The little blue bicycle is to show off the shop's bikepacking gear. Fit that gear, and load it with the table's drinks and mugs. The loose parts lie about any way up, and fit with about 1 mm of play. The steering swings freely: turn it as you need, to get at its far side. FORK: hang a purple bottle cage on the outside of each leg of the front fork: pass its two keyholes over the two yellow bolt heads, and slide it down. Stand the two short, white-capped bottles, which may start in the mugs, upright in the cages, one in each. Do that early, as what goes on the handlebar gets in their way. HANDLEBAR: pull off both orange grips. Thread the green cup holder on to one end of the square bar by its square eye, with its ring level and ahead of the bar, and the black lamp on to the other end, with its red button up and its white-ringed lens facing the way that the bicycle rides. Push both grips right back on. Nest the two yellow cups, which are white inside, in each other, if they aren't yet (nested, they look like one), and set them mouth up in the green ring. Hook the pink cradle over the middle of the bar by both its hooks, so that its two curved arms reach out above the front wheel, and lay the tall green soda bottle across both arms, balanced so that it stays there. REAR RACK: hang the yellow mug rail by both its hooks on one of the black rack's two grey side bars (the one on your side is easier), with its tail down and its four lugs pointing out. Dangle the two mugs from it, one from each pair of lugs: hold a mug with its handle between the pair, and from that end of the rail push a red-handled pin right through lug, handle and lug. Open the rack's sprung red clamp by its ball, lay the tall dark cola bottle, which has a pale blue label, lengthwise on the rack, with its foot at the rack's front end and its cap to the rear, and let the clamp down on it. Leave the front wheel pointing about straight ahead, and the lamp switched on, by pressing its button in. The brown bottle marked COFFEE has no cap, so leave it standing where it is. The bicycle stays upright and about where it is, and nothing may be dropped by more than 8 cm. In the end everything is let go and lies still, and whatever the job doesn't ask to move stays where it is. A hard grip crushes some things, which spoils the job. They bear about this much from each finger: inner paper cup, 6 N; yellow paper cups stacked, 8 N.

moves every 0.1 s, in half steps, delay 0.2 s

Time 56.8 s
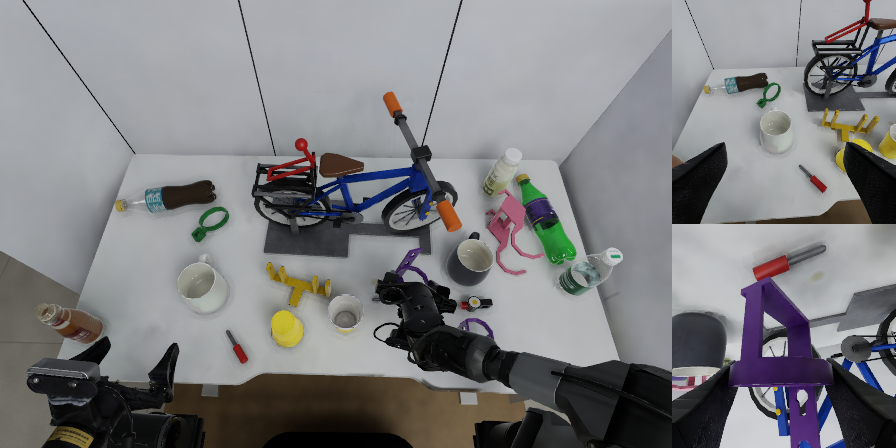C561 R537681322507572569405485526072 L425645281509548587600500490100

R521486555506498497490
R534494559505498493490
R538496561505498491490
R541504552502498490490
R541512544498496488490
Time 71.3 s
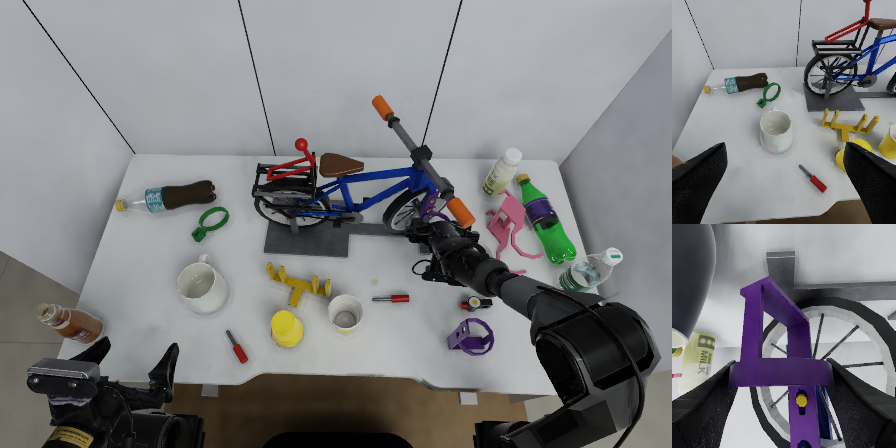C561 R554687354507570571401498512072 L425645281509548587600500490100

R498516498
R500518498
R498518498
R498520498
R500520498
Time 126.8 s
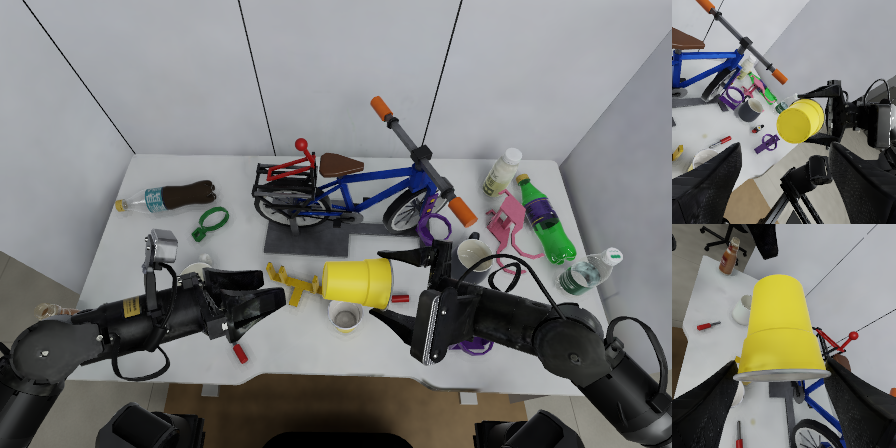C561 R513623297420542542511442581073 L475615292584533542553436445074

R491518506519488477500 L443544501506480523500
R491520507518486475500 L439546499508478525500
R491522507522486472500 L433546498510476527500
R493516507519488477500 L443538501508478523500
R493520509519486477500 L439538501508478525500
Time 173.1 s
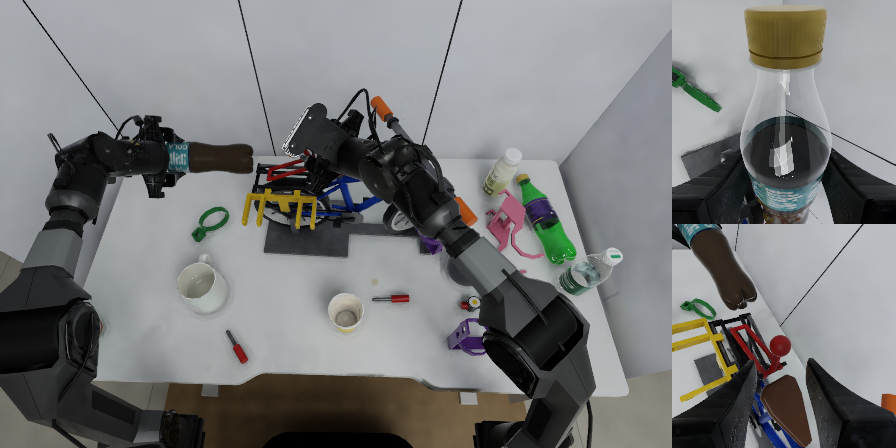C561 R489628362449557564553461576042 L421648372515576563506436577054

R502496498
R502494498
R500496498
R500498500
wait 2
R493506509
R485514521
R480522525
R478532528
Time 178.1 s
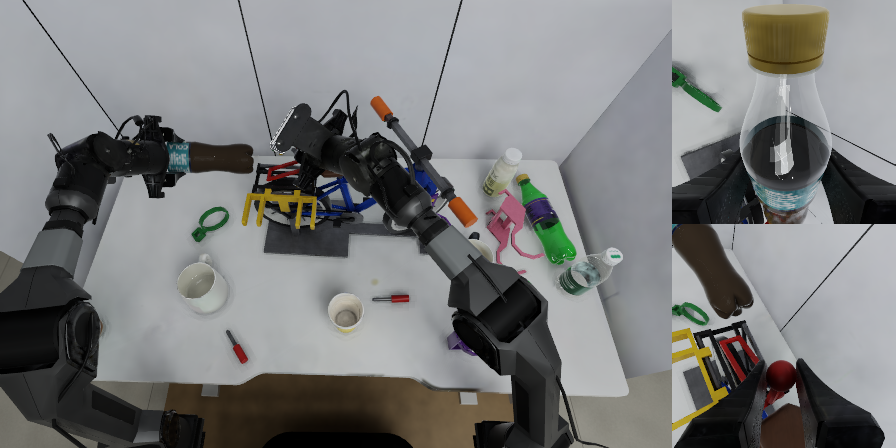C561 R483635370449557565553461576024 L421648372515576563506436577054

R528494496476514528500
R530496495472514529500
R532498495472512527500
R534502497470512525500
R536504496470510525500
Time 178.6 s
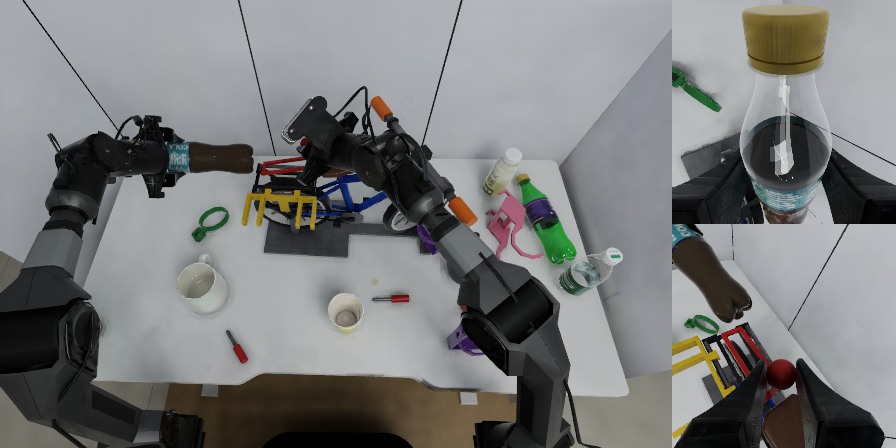C561 R486634369445558561563480575024 L421648372515576563506436577054

R538508496468508525500
R538512496467504523500
R538514498469502521500
R532514499476502514500
R530516499478500512500
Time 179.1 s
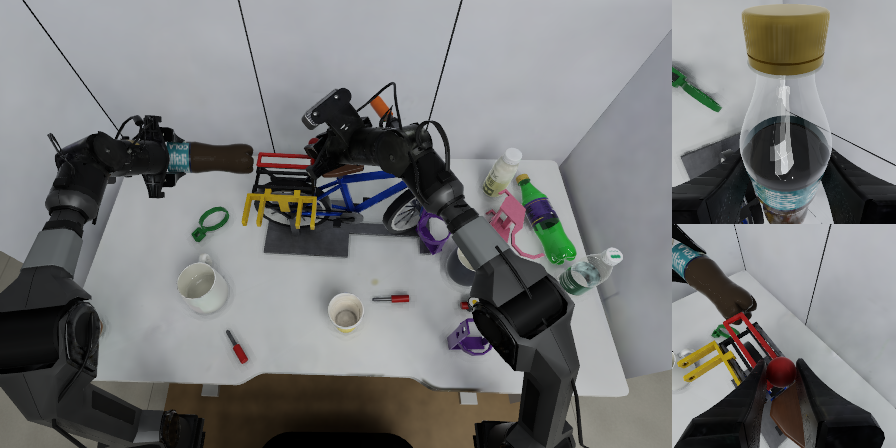C561 R490634368437558551566506575024 L421648372515576563506436577054

R530518499479498509500
R531520501477498510500
R531522501478496512500
R533524501476494512500
R529524504479496507500
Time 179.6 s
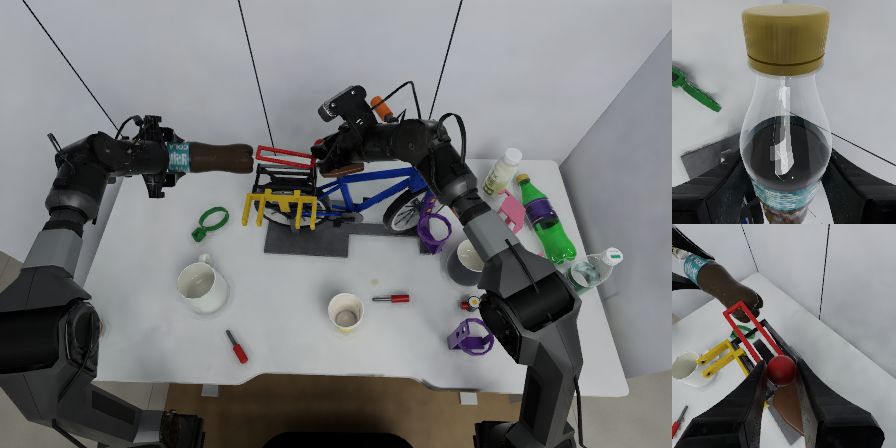C561 R493635368430557543563520575024 L421648372515576563506436577054

R525522504484498502500
R521520505490500500500
R521520505491502497500
R521520505491502497500
R521520505491502497500
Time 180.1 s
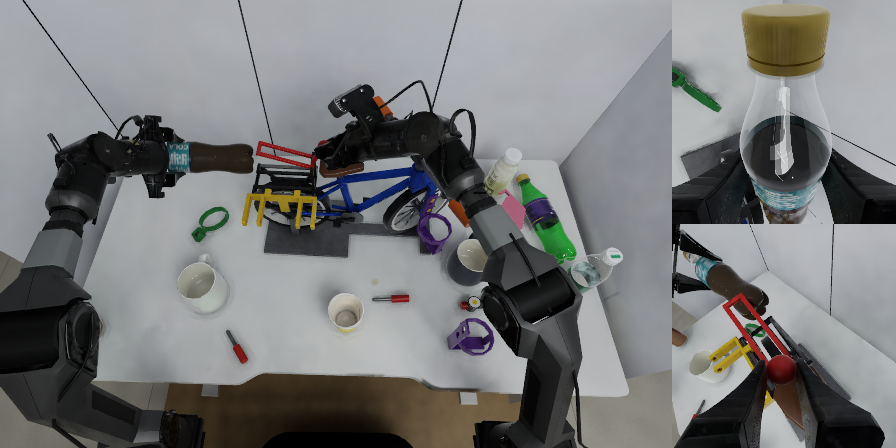C561 R494635368427556538560527575024 L421648372515576563506436577054

R521520505493502497500
R521520505493502497500
R521520505491502497500
R525524504488500500500
R529528504484498502500
R529528504484496502500
R529532504482494503500
R529534504480492503500
R527532504484494502500
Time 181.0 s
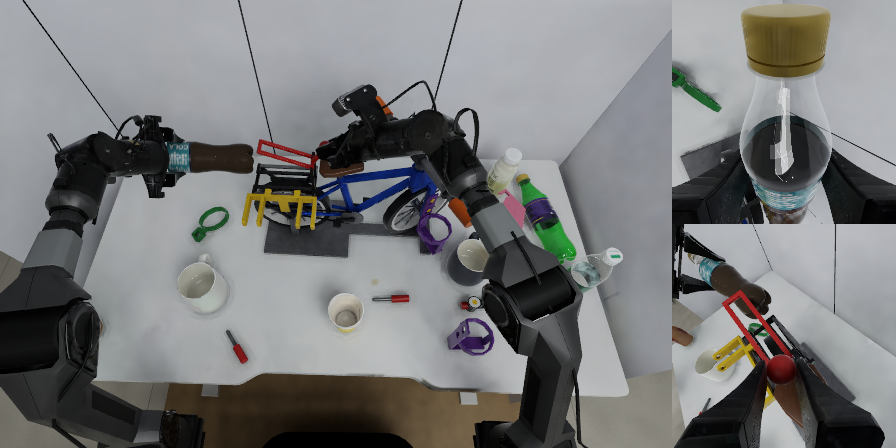C561 R495636368424555535558532575024 L421648372515576563506436577054

R525530504488498500500
R523530506490500498500
R523530506489500496500
R523530506489500496500
R523530506491502495500
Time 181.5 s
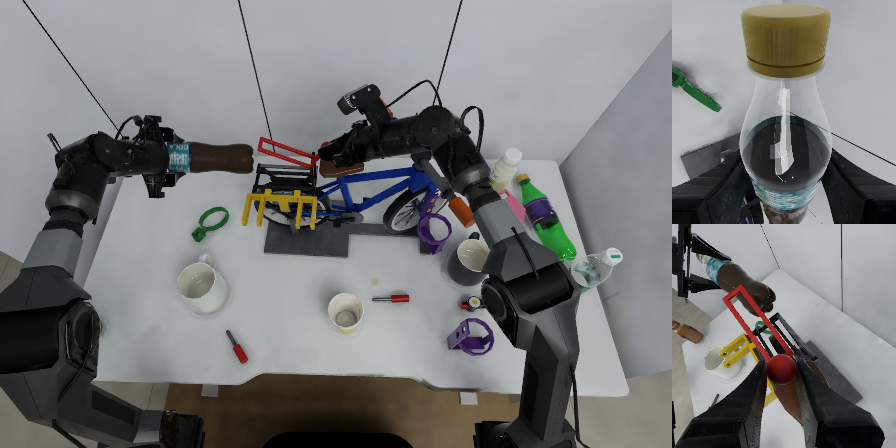C561 R495636367422554531555536576024 L421648372515576563506436577054

R523530506491502495500
R523530506491502495500
R523530506491502495500
R523530506491502495500 L500500500500504498490
R523530506491502495500 L500500500499504496490
R523530506491502495500 L500502500499506494490
R523530506491502495500 L500506498497506494490
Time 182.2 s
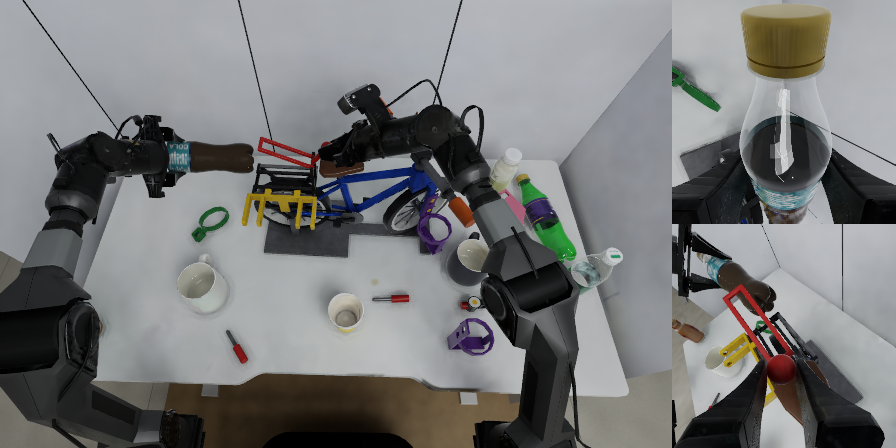C561 R495636367422554530554536576024 L422647372517576563506435576054

R523530506491502495500 L501510496495506495490
R523530506491502495500 L502512498495508495490
R523530506491502495500 L502514498495508495490
R523530506491502495500 L502514498493508495490
R523530506491502495500 L504512497493506495490
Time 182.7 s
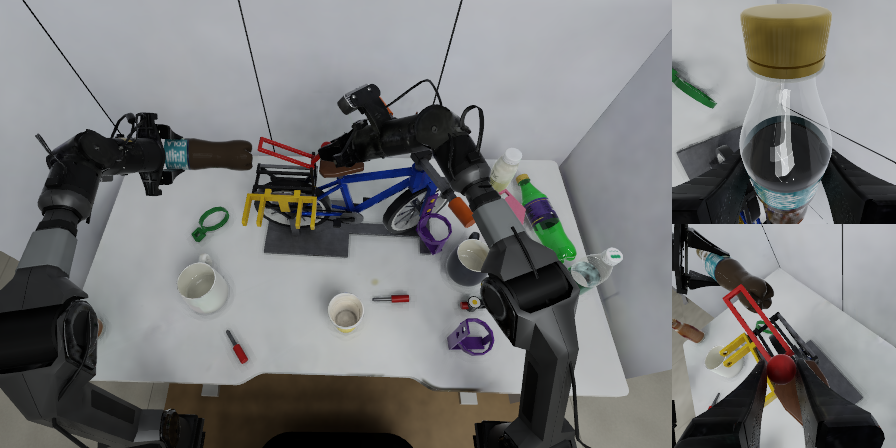C561 R495636367422554530554536576024 L421647373521574564506434575054

R523530506491502495500 L503512495495506495490
R523530506491502495500 L503514495495508495490
R523530506491502495500 L503514495495508493490
R523530506491502495500 L503514495493508493490
R523530506491502495500 L504510497495506493490
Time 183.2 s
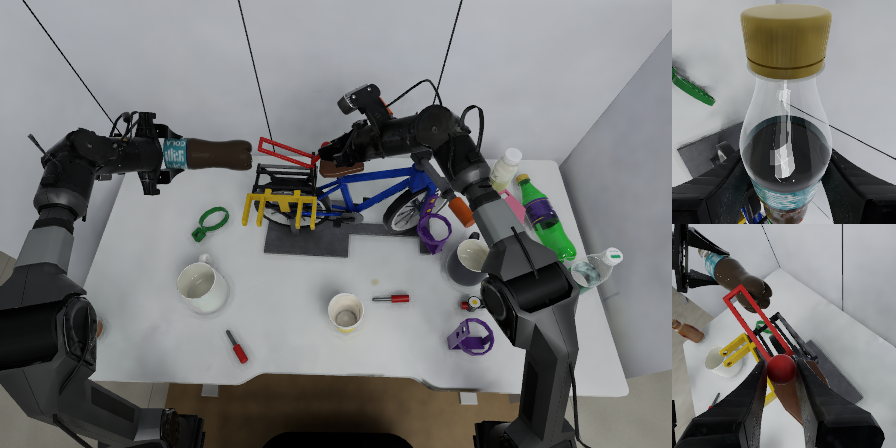C561 R495636367422554530554536576024 L421647373525574562507434575054

R523530506491502495500 L504508497495506495490
R523530506491502495500 L504508497497506494490
R523530506491502495500 L504508497497508492490
R523530506491502495500 L503508495495508493490
R523530506491502495500 L504508497495508493490
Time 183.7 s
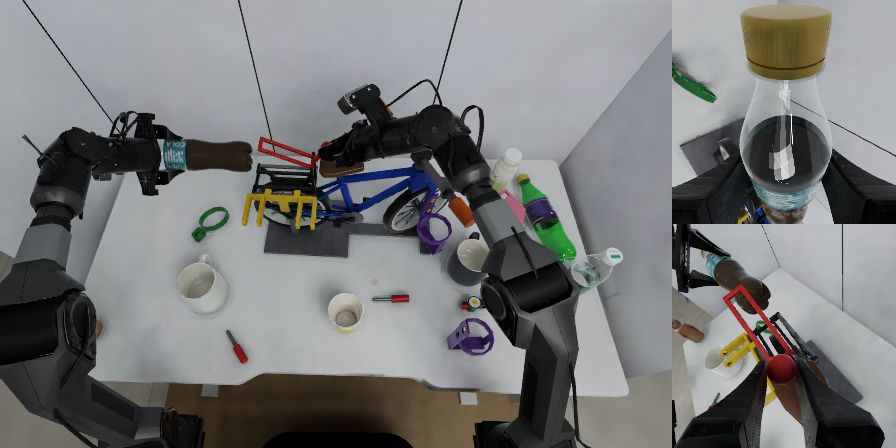C561 R495636367422554530554536576024 L421647373530574561507435576054

R523530506491502495500 L504506497497506494490
R523530506491502495500 L504506497497506494490
R523530506491502495500 L506504497497508492490
R523530506491502495500 L505506495497508492490
R523530506491502495500 L505504495497508492490
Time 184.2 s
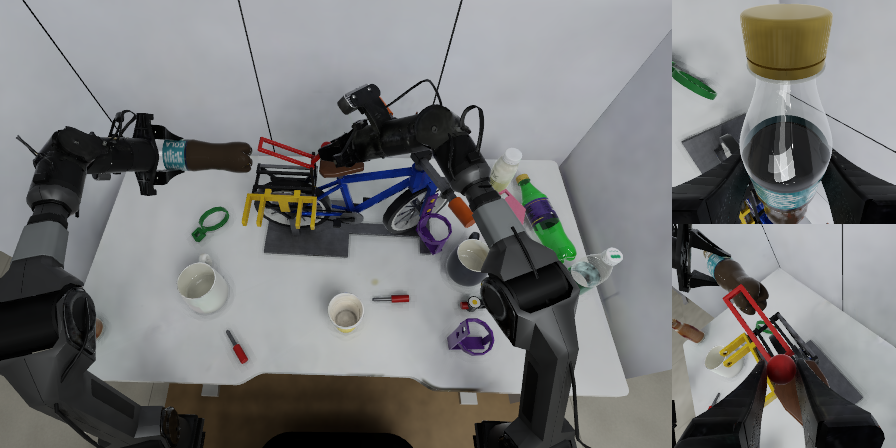C561 R495636367422554530554536576024 L421648373534573559507435576054

R523530506491502495500 L504504497497506492490
R523530506491502495500 L504504497497504494490
R523530506491502495500 L504504497
R523530506491502495500 L504504497
R523530506491502495500 L504504497
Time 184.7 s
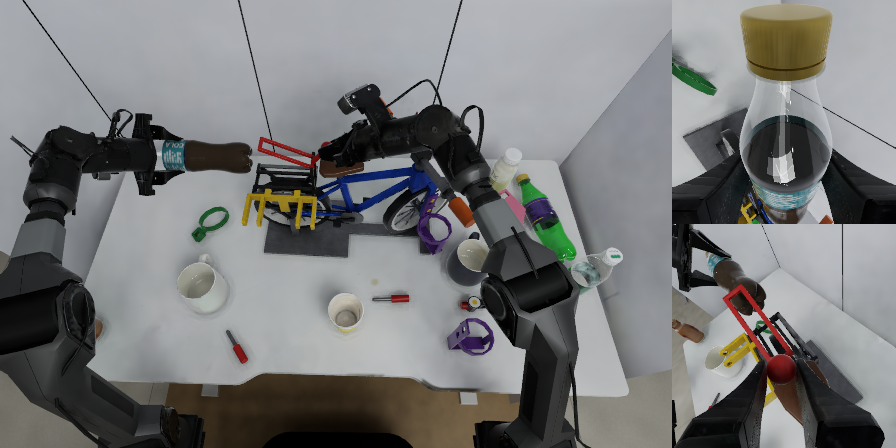C561 R495636367422554530554536576024 L421648373538572558507436576054

R523530506491502495500 L504502497
R523530506491502495500
R523530506491502495500
R523530506491502495500
R523530506491502495500
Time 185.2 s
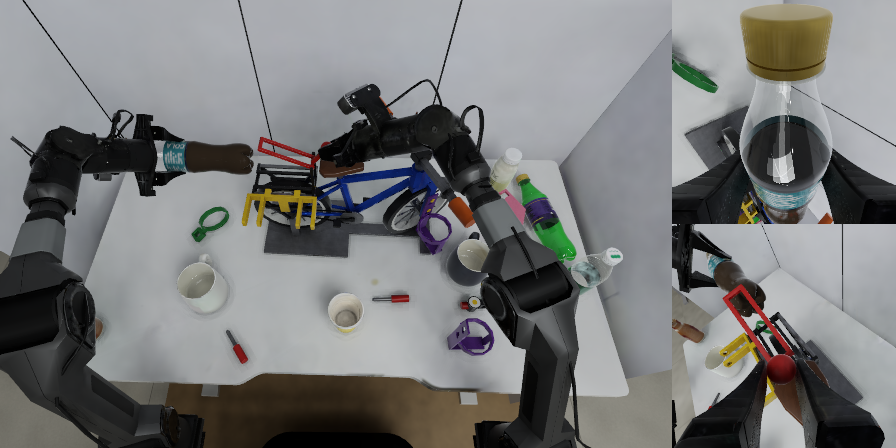C561 R495636367422554530554536576024 L421648372539573557507436577054

R523530506491502495500 L506502499
R523530506491502495500 L512504498
R523530506491502495500 L516506499
R523530506491502495500 L518506499
R523530506491502495500 L520504499
R523530506491502495500 L520504499
R523530506491502495500 L520502499
R523530506491502495500 L520500499
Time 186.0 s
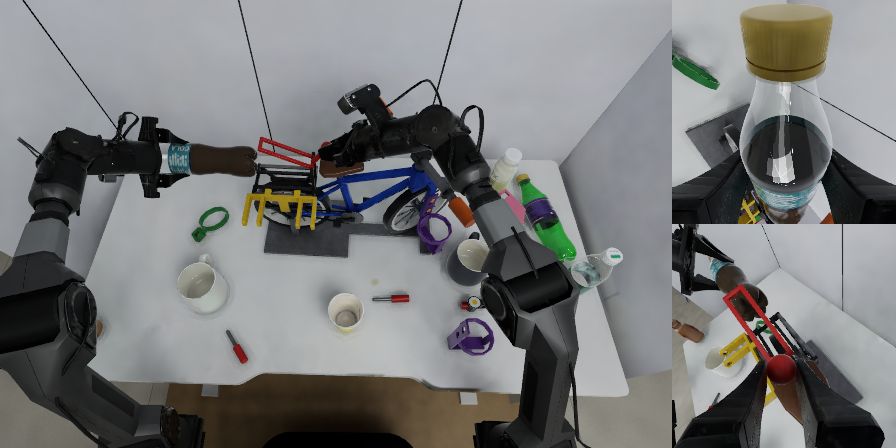C561 R495636367422554530554536576024 L424650372540573555508437577054

R523530506491502495500 L520498501
R523530506491502495500 L520498501
R523530506491502495500 L518500499
R523530506491502495500 L518500499
R523530506491502495500 L518500499
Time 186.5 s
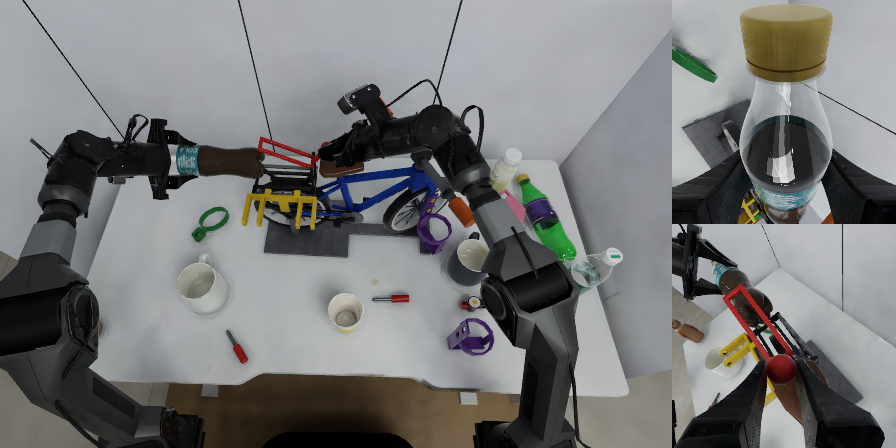C561 R495636367422554530554536576024 L428651372540573555507437577054

R523530506491502495500 L518500499
R523530506491502495500 L518502499
R523530506491502495500 L516502498
R523530506491502495500 L516502498
R523530506491502495500 L516500499
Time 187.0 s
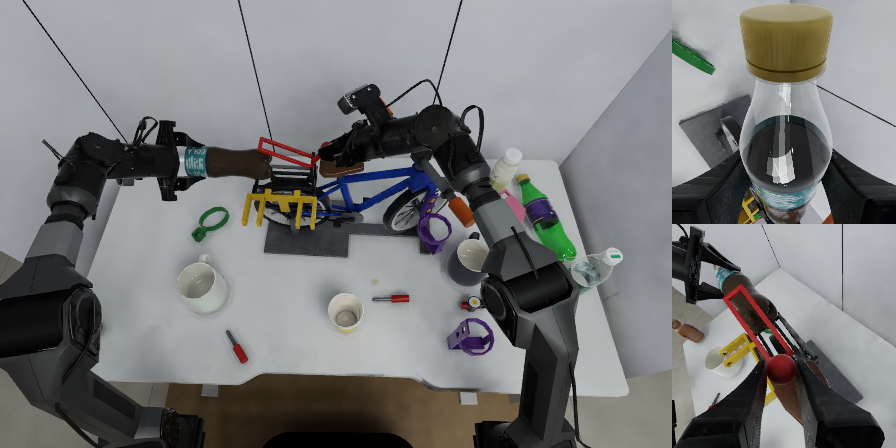C561 R495636367422554530554536576024 L431652372541573555507437578054

R523530506491502495500 L516500499502500502490
R523530506491502495500 L516500499
R523530506491502495500 L516500499
R523530506491502495500 L518502499
R523530506491502495500 L518502499
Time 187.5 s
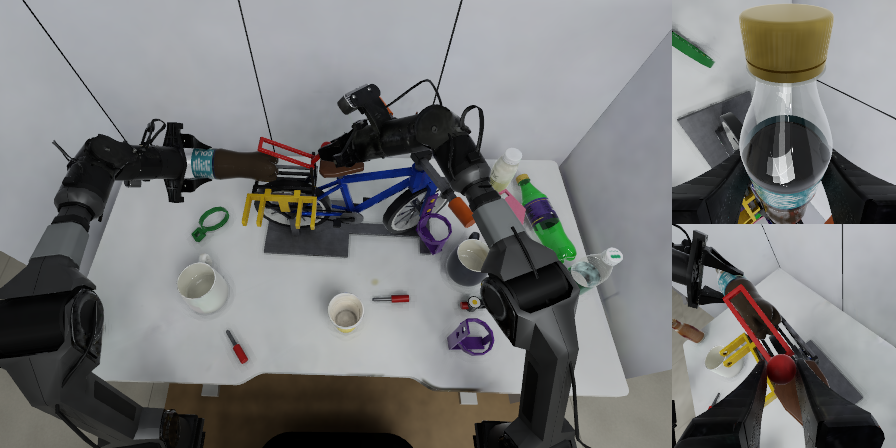C561 R495636367422554530554536576024 L434653371541573555508437578054

R523530506491502495500 L518500499
R523530506491502495500 L516500499
R523530506491502495500 L516500499
R523530506491502495500 L516500499
R523530506491502495500 L516500499
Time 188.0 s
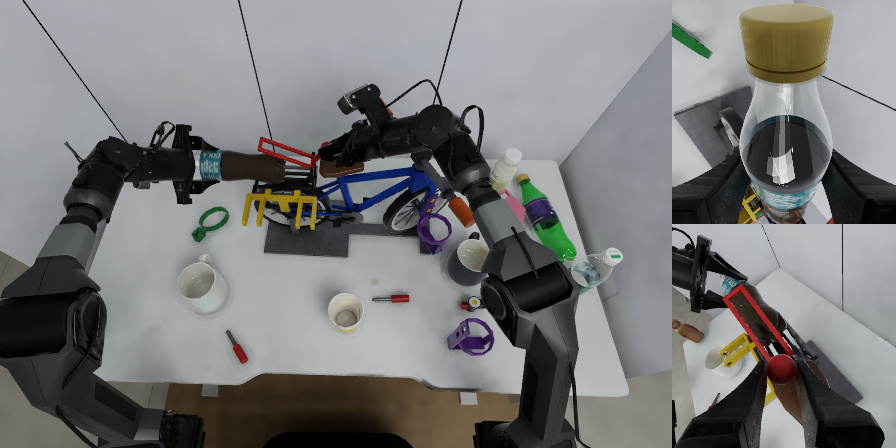C561 R495636367422554530554536576024 L438654371541573555507438578054

R523530506491502495500 L516500499
R523530506491502495500 L516502499
R523530506491502495500 L516502499
R523530506491502495500 L514504500
R523530506491502495500 L514504500
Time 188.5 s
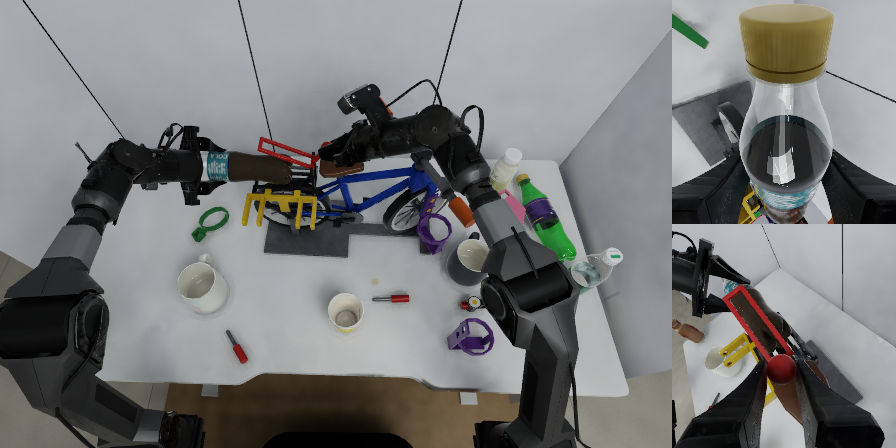C561 R495636367422554530554536576024 L441654371542573555507437578054

R523530506491502495500 L514504500
R523530506491502495500 L516506499503498504490
R523530506491502495500 L514506500503498504490
R523530506491502495500 L514506500503498504490
R523530506491502495500 L514506500503498506490
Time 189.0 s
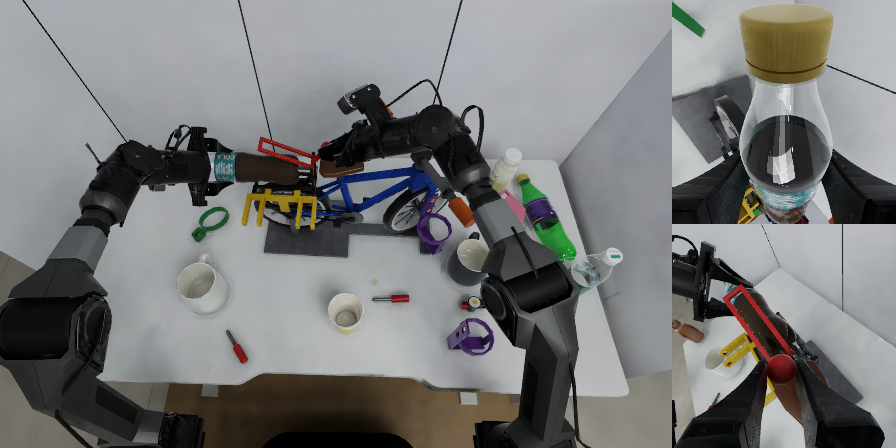C561 R495636367422554530554536576024 L445655370542572555507437578054

R523530506491502495500 L516506501503498506490
R523530506491502495500 L514506502503498506490
R523530506491502495500 L510512500503498506490
R523530506491502495500 L506518501503498506490
R523530506491502495500 L504522501503498506490
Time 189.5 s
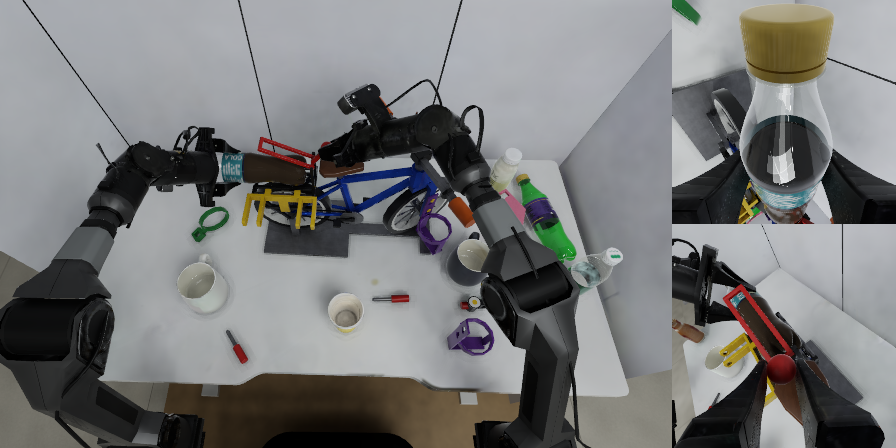C561 R495636367422554530554536576024 L448655370542572555507437577054

R523530506491502495500 L504522501
R523530506491502495500 L502520502
R523530506491502495500 L500518502
R523530506491502495500 L500518502
R523530506491502495500 L500516502
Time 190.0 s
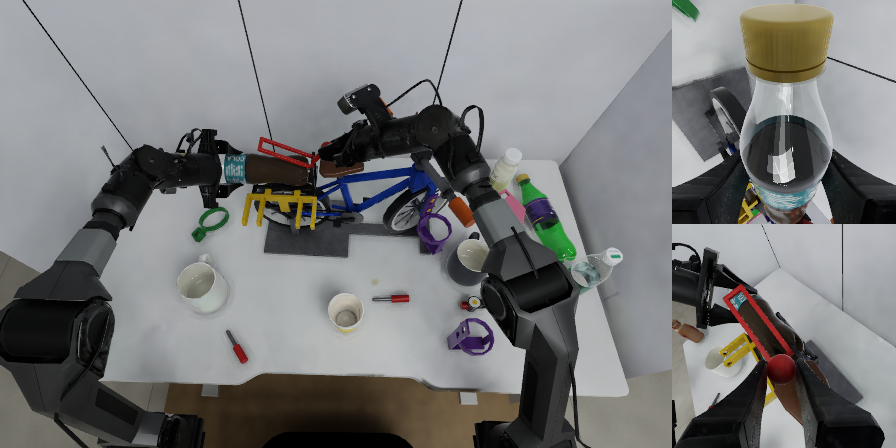C561 R495636367422554530554536576024 L449655370542572556506436577054

R523530506491502495500 L500516502
R523530506491502495500 L500516502
R523530506491502495500 L498514500
R523530506491502495500 L496510501
R523530506491502495500 L498508498
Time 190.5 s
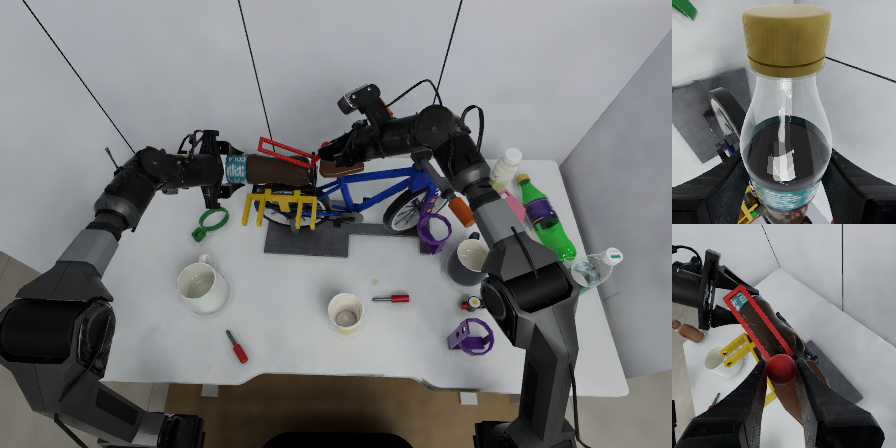C561 R495636367422554530554536576024 L450656370541571557506435576054

R523530506491502495500 L498508498
R523530506491502495500 L498508498
R523530506491502495500 L498506498
R523530506491502495500 L498506498
R523530506491502495500 L500506498
R523530506491502495500 L500506498
R523530506491502495500 L498504498
R523530506491502495500 L500504498
R523530506491502495500 L500504498
R523530506491502495500
R523530506491502495500
R523530506491502495500
R523530506491502495500
R523530506491502495500 L498504498
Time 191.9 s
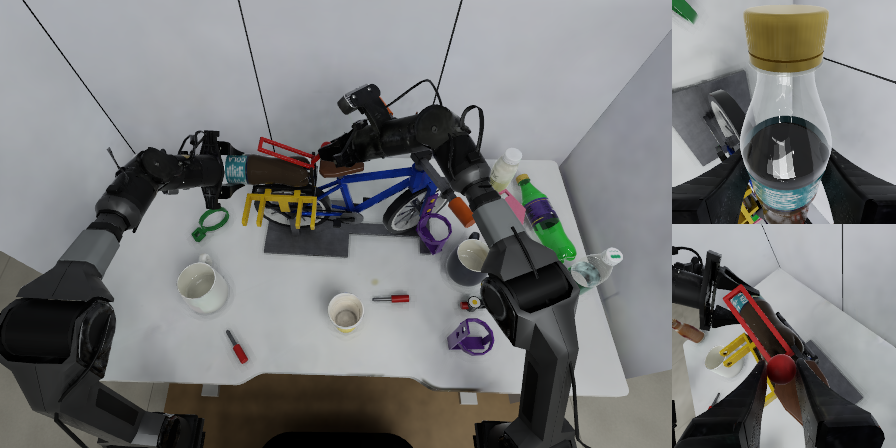C561 R495636367422554530554536576024 L449656370540571557506435576054

R523530506491502495500 L496504499
R523530506491502495500 L495506497
R523530506491502495500 L497508496
R523530506491502495500 L497506496
R523530506491502495500 L497506496
R523530506491502495500 L497506496
R523530506491502495500 L498506498
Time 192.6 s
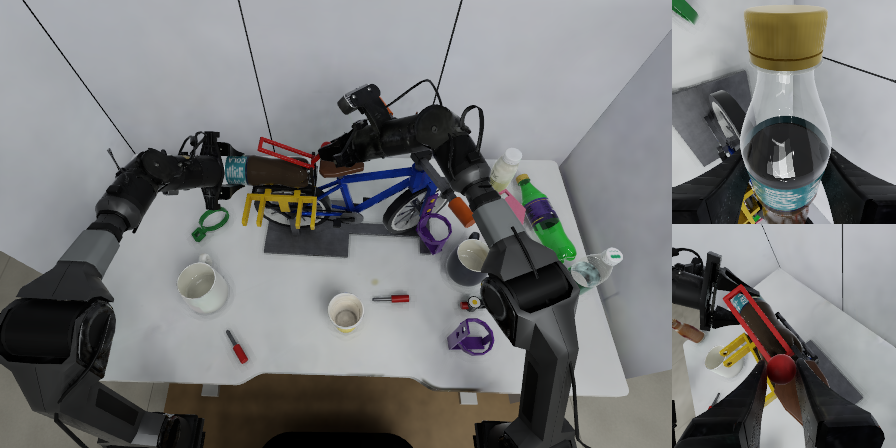C561 R495636367422554530554536576024 L449657370540571557507435576054

R523530506491502495500 L498506498
R523530504491502495500 L498506498
R523530506491502495500 L498504498
R523530506491502495500 L498504498
R523530506491502495500 L498504498
R523530506491502495500 L498504498
